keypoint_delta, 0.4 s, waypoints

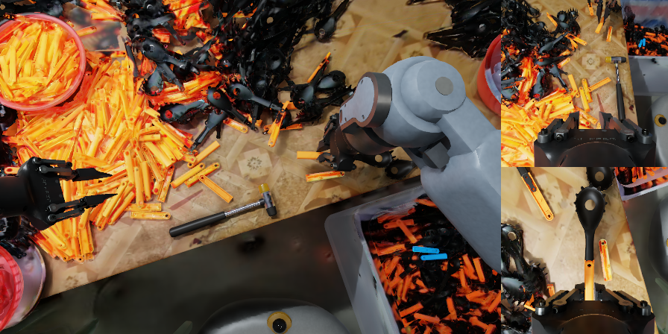R 127 676 138, -17 98 1, -3 0 -100, 12. L -217 564 67, 54 82 19, 33 0 -94, 29. Camera 736, 0 99 17, 100 0 0

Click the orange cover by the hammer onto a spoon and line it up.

R508498496502500501509503526 L499500500501501497498501505
